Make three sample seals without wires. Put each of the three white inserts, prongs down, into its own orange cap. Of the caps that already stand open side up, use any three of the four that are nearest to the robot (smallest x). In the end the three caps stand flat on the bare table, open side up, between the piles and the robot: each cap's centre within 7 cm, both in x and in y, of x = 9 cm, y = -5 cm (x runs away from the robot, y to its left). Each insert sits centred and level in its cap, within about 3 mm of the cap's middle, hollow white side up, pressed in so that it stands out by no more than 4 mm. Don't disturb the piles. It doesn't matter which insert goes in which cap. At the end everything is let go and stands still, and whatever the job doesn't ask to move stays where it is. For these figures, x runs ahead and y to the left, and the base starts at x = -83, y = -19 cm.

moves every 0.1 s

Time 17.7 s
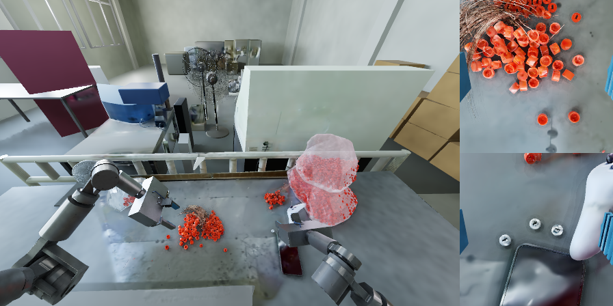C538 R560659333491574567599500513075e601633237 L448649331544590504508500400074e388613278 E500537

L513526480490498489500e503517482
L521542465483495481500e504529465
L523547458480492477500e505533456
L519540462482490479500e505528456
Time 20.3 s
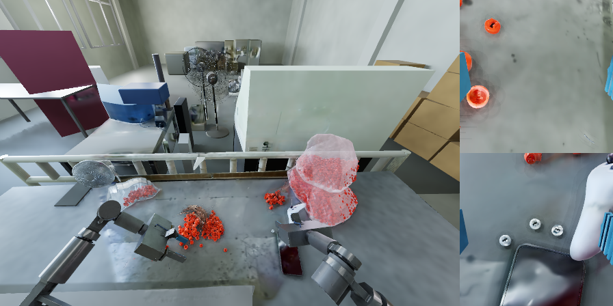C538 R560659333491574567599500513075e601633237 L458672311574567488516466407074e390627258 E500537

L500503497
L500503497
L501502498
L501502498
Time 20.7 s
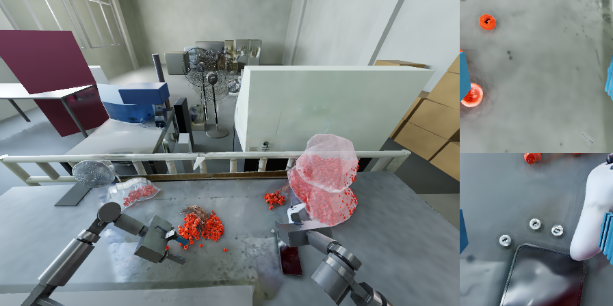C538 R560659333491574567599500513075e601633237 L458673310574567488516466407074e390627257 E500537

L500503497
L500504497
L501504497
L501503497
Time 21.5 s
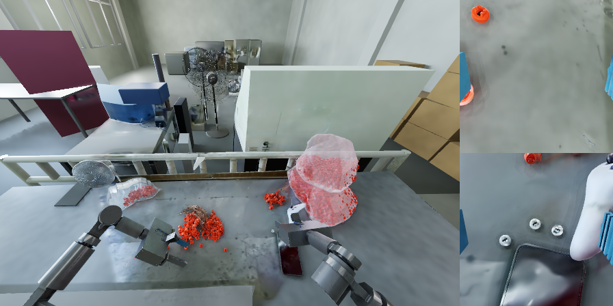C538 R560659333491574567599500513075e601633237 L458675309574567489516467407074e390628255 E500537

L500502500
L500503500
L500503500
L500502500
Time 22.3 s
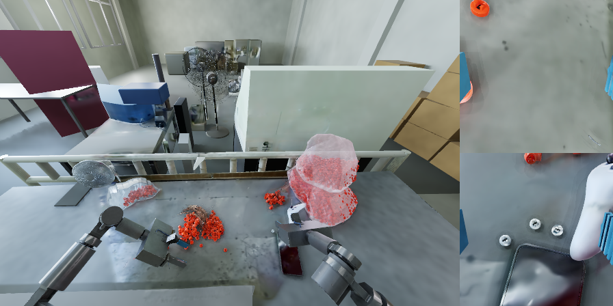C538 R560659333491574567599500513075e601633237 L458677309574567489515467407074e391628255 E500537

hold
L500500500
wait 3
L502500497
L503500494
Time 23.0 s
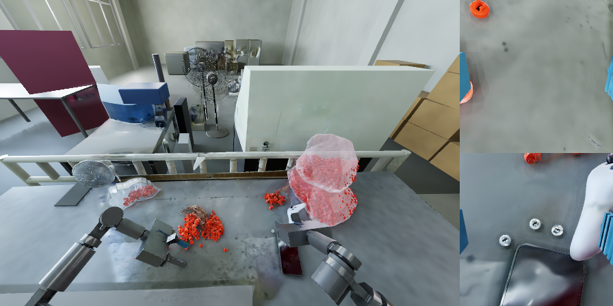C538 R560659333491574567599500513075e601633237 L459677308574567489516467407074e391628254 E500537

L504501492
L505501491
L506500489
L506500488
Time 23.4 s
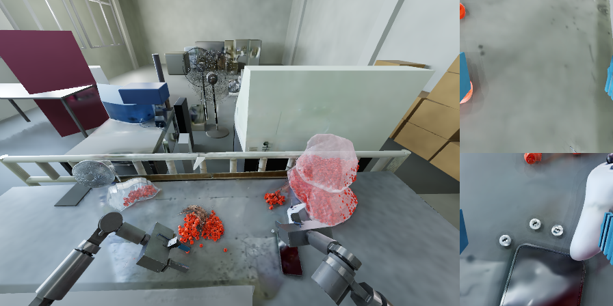C538 R560659333491574567599500513075e601633237 L461677304574567489516467407074e391630251 E500537

L506501487
L507501487
L505501491
L504500492
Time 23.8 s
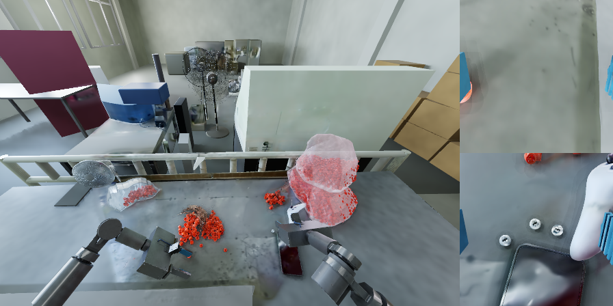C538 R560659333491574567599500513075e601633237 L463677300574567489516467407074e392631247 E500537

L505500489
L504500491
L504500492
L505501490
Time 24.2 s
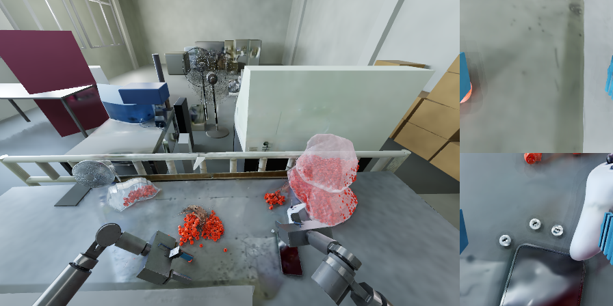C538 R560659333491574567599500513075e601633237 L465677296574567489516467407074e393632244 E500537

L504501492
L502500496
L501497499
L501493499
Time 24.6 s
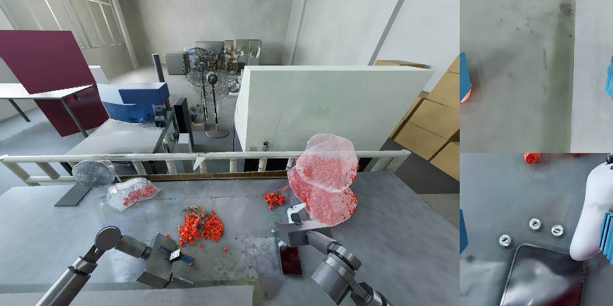C538 R560659333491574567599500513075e601633237 L466676294574567489516467407074e393632242 E500537

L500485499
L500478500
L499475506
L498474512
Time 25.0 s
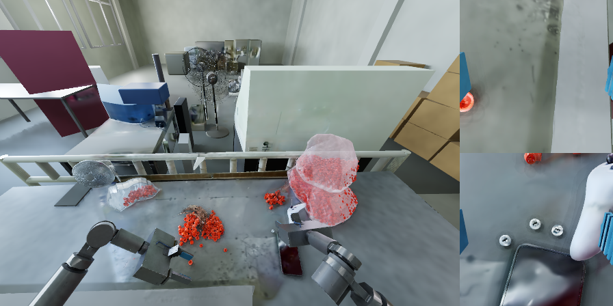C538 R560659333491574567599500513075e601633237 L466668295574567488516466407074e393632244 E500537

L499485509
L500496503
hold
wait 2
L498501503e499499502
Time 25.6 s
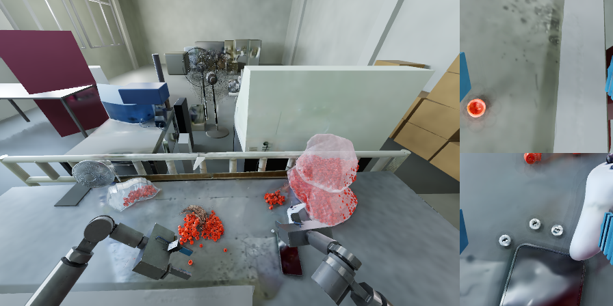C538 R560659333491574567599500513075e601633237 L466665297574566488515467407074e392631248 E500537

L495505511e498497510
L490509522500501501500e498494519
L485509531e498491527
L483507535e496488529
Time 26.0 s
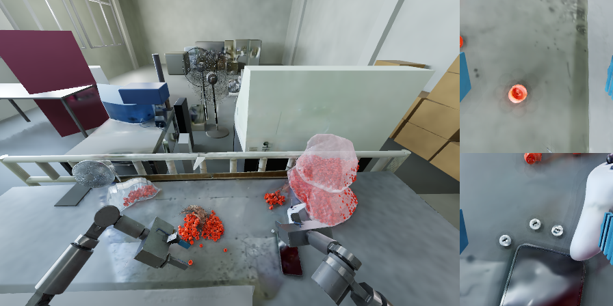C538 R560659333491574567599500513075e601633237 L461669307573567487514466407074e391628255 E500537

L482505536e496487529
L484502533e497487526
L487499527500498499500e497489520
L492499517e498493512
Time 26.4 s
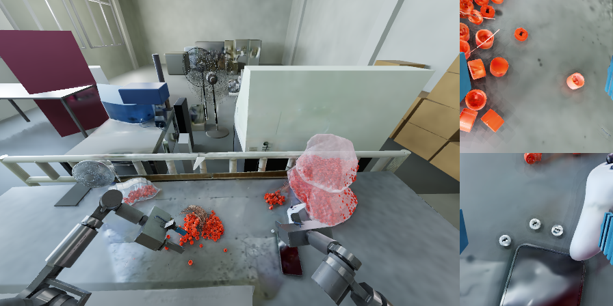C538 R560659333491574567599500513075e601633237 L455670319573567488516466407074e390623265 E500537

L497500507e499497505
L500499501
hold
hold
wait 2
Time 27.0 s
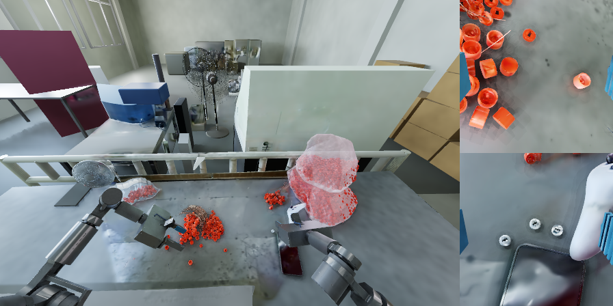C538 R560659333491574567599500513075e601633237 L455669320574567488516466407074e390623266 E500537

R500500500500500500460
R500500500500500500460
R500500500500500500466
R500500500500500500479
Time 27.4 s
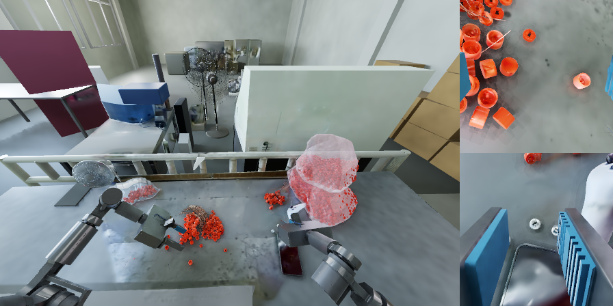C538 R560659333491574567599500513024e601633237 L455669320574567488516466407074e390623266 E500537

R500500500500500500491
hold
hold
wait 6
R501503501500502500500e499500501
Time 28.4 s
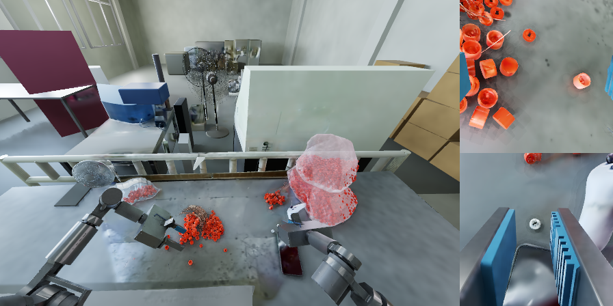C538 R560660333492574567599500512019e601633237 L455669320574567488516466407074e390623266 E500537

R502508505499506501500e497500504
R505513509499511500500e493500508
R508515512500515500500e491499511
R508515514502516499500e490499512
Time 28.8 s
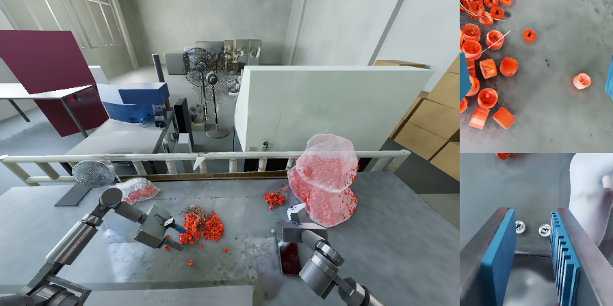C538 R564666336504575566600500494019e598632240 L455669320574567488516466407074e390623266 E500537

R508513515503516499500e489499513
R507509514504515499500e489498513
R507505512504512499500e491498511
R504502508503507499500e495499506
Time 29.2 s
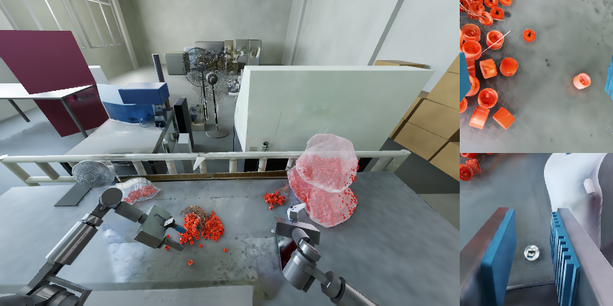C538 R567669342518571568597500474019e595632244 L455669320574567488516466407074e390623266 E500537

R501501503e498500502
hold
hold
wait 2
R500502500 L500501500
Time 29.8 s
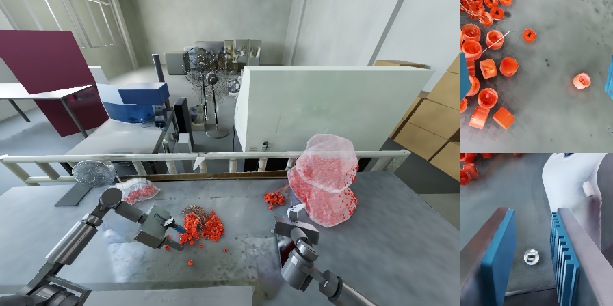C538 R567670342519571568596500473019e594632245 L455669320574567488516466407074e390623266 E500537

R500504500 L500502500
R499504500 L500502499
R499504501
R500504501 L501501499
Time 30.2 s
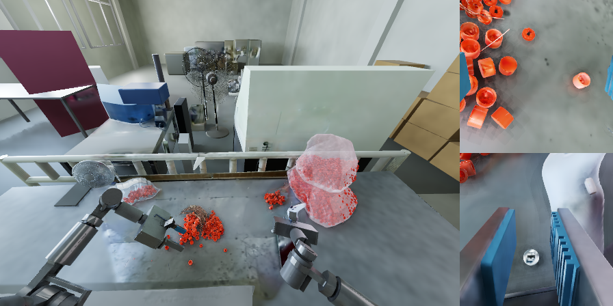C538 R567671342520571568596500472019e594632245 L455670320574567488516466407074e390623266 E500537

R500504500 L501502499
R499505500 L500502499
R499504500
R500504500 L500501500
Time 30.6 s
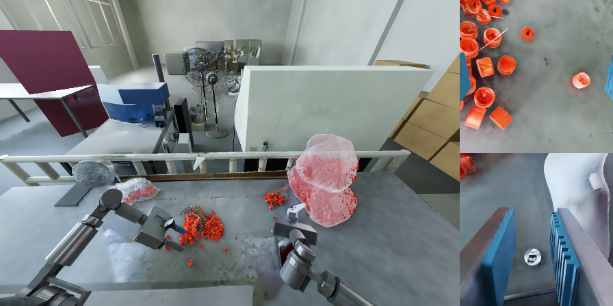C538 R567672343520570568596500472019e594632245 L455670319574567488516466407074e390623265 E500537

R500504500 L501502499
R499504500 L501502499
R500504501 L500502499
R500505501
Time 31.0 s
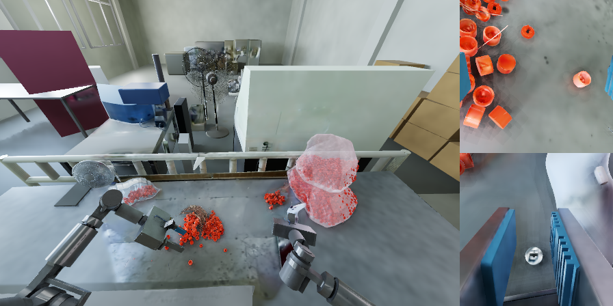C538 R566674343520570568596500472019e594632244 L455671319574567488516466407074e390623265 E500537

R499504500 L500502499
R499504500 L501502499
R500504500
R500504500 L500501500
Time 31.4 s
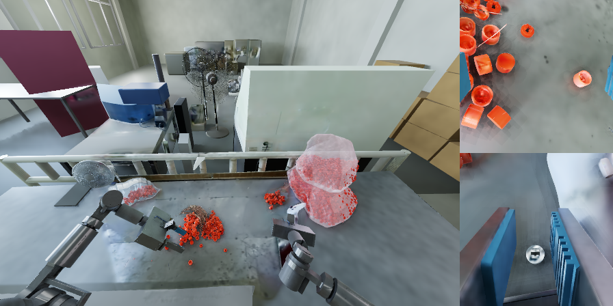C538 R566676343520570568596500472019e594632244 L455671319574567489516466407074e390623265 E500537

R500504500 L500502499
R500504500
R500504500 L500501499
R500505500 L501501499
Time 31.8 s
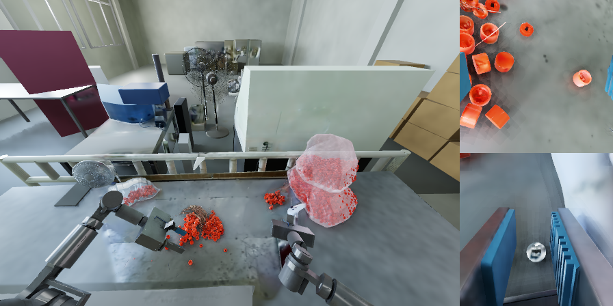C538 R566677343520570568596500473019e594632244 L455672319574567489516466407074e390624264 E500537

R500505500 L501502499
R500504500 L500502499
R500504500
R500502500
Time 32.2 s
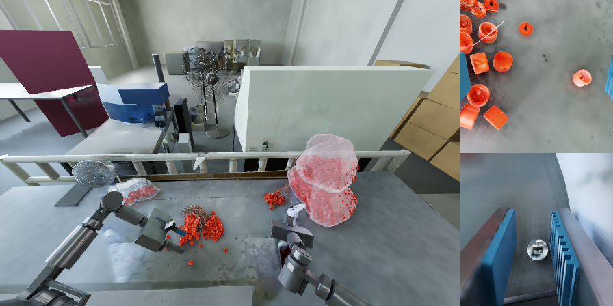C538 R566679343519570568596500473019e594632244 L455672318574567489516466407074e390624264 E500537

hold
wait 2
R500502500 L501502499
R500502499 L501503498
R500502499 L501503497
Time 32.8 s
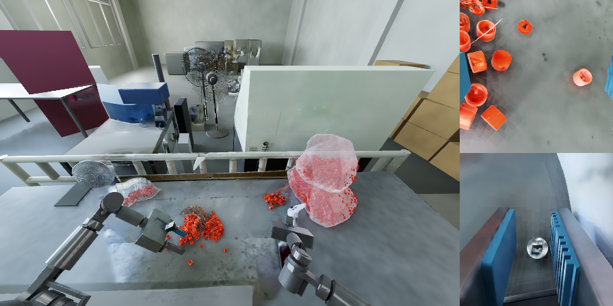C538 R566679343519570568596500473019e594632244 L455673318574567489516466407074e390624264 E500537

R500502500 L501503497
R500502500 L501503498
R500502499 L501503498
R500502500 L501503497
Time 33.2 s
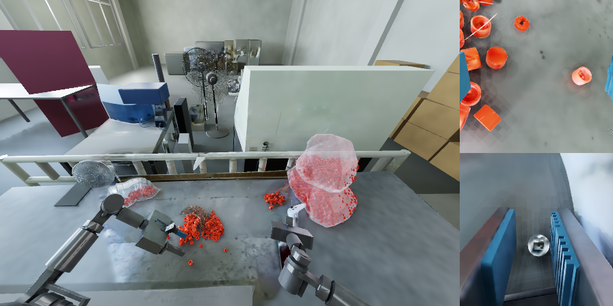C538 R566680342519571568596500473019e594632243 L456674317574567489516466407074e390625263 E500537

R500502500 L501503497
R500502500 L501503497
R500502500 L500503498
R501503500 L500504499
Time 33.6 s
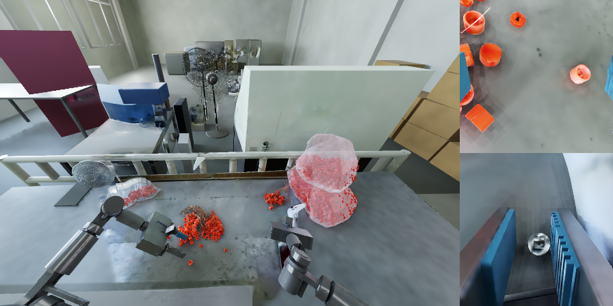C538 R566681342519571568596500473019e594632243 L456675316574567489516466407074e391625262 E500537

R500503500 L500504500
R500503500 L500503500
R500502500 L500503500
R500502500 L500503500
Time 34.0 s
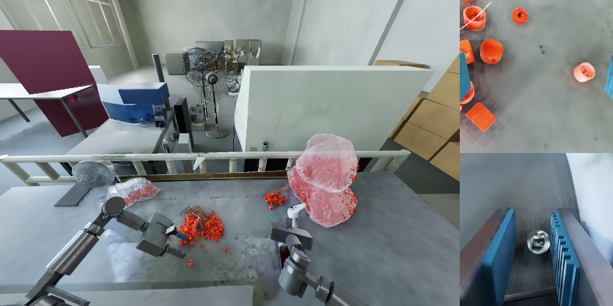C538 R566682342519571568596500473019e594632243 L456676316574567489516466407074e391625261 E500537

L500502500
R500502500 L500502500
R500502500 L500502500
R500502500 L500502500
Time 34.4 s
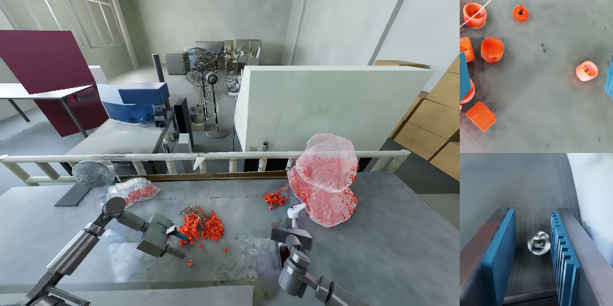C538 R566682343519570569596500473019e594632243 L456677316574567489516466407074e391625262 E500537

R500502500 L500502500
R500500500 L500500500
L500500500
hold
hold
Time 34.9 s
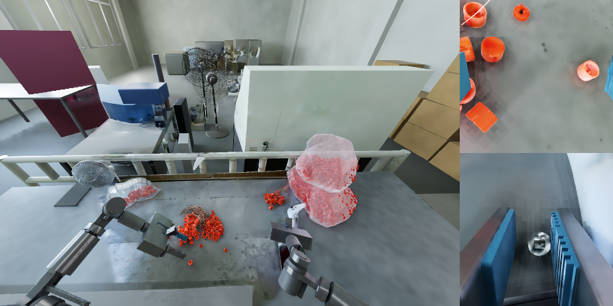C538 R566682343519570569596500473019e594632243 L456677316574567489516466407074e391626261 E500537

R500501500500500500487 L503500496
R500501500500500500487 L507500492
L508501490
L508501490
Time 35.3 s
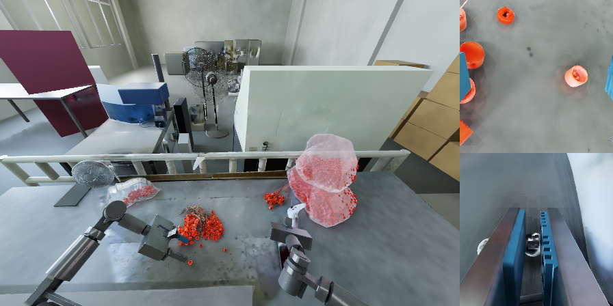C538 R566682343519570569596500473008e594632243 L458677313574567489516467407074e392627259 E500537

L508501490
L508500490
L508500490
L508501491
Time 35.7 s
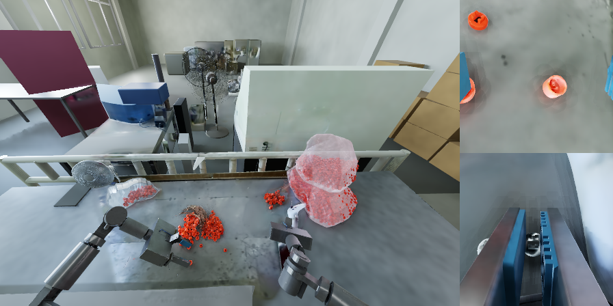C538 R566682343519570569596500473008e594632243 L462677309574567489516467407074e393629255 E500537

L508501491
L508501490
L509501490
L510501489
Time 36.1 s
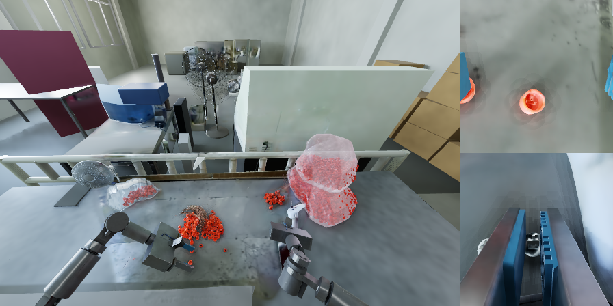C538 R565682343519570569596500473008e594632243 L466677305574567489516467407074e394630252 E500537

L506500494
L506500494
L509500492
L507501493
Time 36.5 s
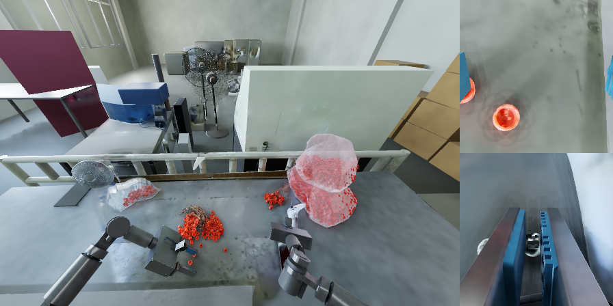C538 R565682343519570569596500473008e594632243 L469677302574567489516467407074e396631249 E500537

L507501493
L509500491
L506501493
L506501494
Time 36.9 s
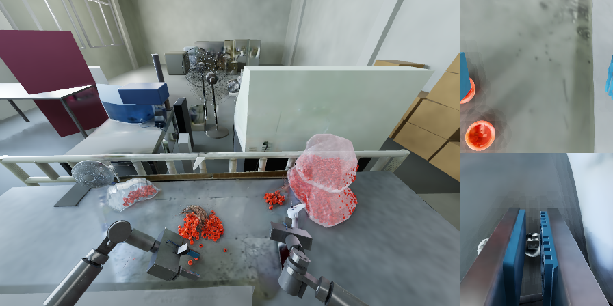C538 R565682343519570569596500473008e594632243 L472677299574567489516467407074e397632247 E500537

L509500492
L507500493
L507501494
L508501493
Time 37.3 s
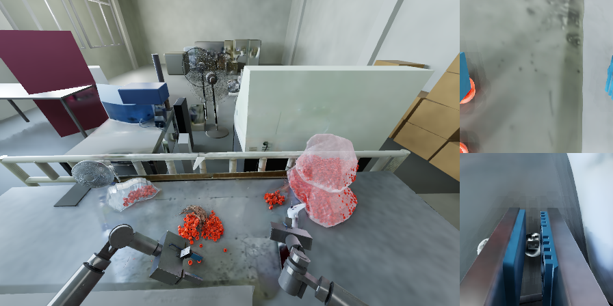C538 R565682343519570569596500473008e594632243 L475677296574567489516467407074e399633245 E500537

L506500494
L503500497
R500497500 L501497499
R500493500 L500494499
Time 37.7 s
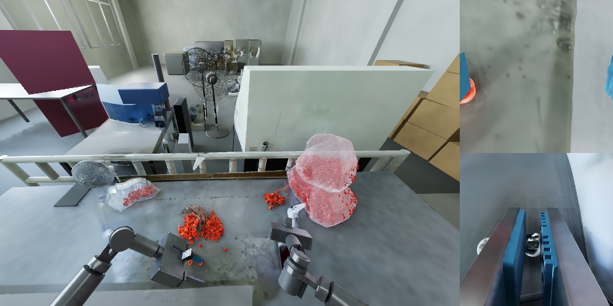C538 R565682343519570569596500473008e594632243 L476676295574567489516466407074e399634244 E500537

R500485500 L500485500
R500477500 L500478500
R500484500 L500485504
R501493500 L499493507
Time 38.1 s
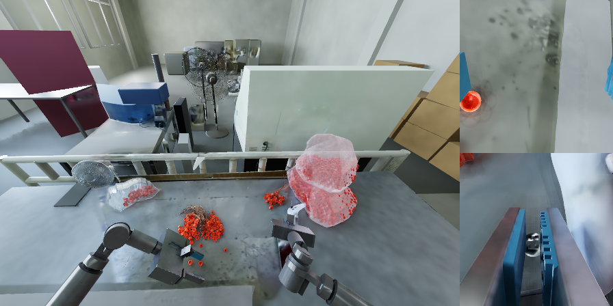C538 R566676342519570568596500473008e594632244 L476670296574566489516467407074e399633245 E500537

R501496500 L498496507
R500496500 L499497506
R500498500 L499498504
R500487500 L500487501
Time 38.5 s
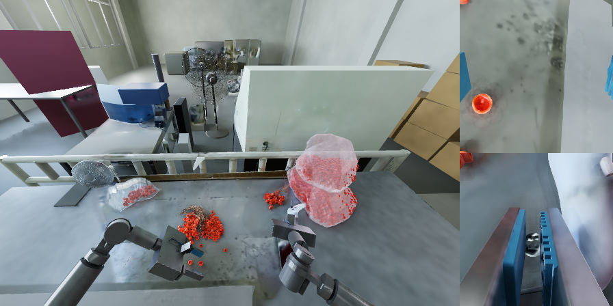C538 R566674342520571568596500473008e594632244 L476668297574567488516466407074e399633248 E500537

R500474500 L500475500
R500482501 L500483500
R500495501 L500496500
hold
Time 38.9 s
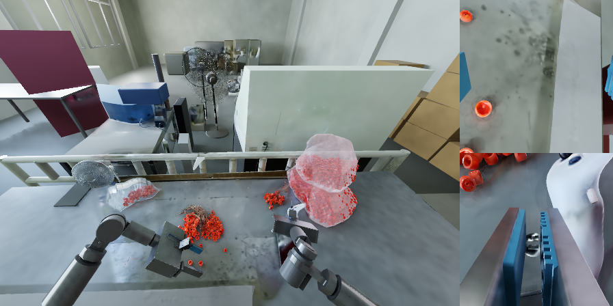C538 R566668343519570569596500473008e594632245 L476662298574566489516467407074e399632249 E500537

hold
R497502499500500502500e500501499
R489508495498499506500e501501495
R478515489495497513500e502502491
R466518484494497520500e503503487
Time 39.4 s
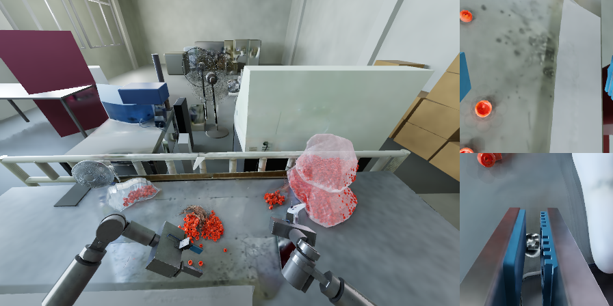C538 R559672339507575566596512475008e594632243 L476662298574566489516467407074e399632249 E500537

R456518479493497525500e503504483
R449513475492497530500e503504480
R445503473491499535500e504503478
R444490472492501538500e504503476
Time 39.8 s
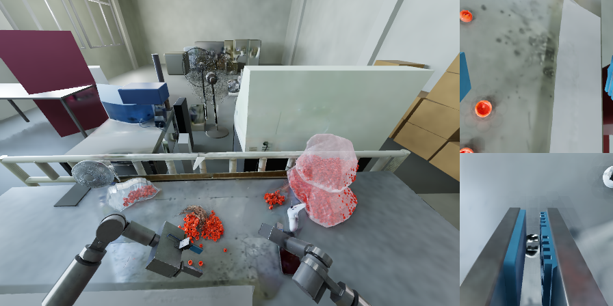C538 R536675329468576557581553474008e595633234 L476662298574566489516467407074e399632249 E500537

R447476474492502539500e505502474
R454464479492504540500e504501474
R465452485493507541500e504500473
R477445490494509540500e505499472
